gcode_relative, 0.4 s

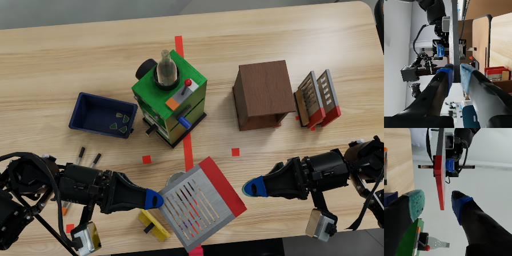R 186 -91 282, -13 99 -2, -9 1 100, 29. L 183 47 281, -30 -95 -3, 8 1 -100, 7. Camera 149 0 813, 26 -3 -96, -10 -99 0

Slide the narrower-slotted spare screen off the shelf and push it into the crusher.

T1 G91 G1 X1.1 Y16.4 Z0.3 A-0.1 B0.1 C1.6 S30.0
T2 G91 G1 X0.0 Y0.0 Z0.0 A0.0 B0.0 C0.0 S0.0
